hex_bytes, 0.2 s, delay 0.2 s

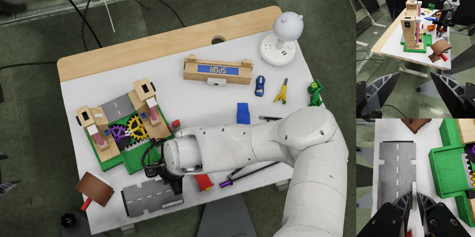R -35 1184 219, -25 97 -7, -28 0 96, 10. L -432 1008 200, 55 78 30, 49 -1 -87, 69. Camera 1230, 0 95 32, 100 0 0

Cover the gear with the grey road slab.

8307F578F8047F7808FFF8008008008008008001F6
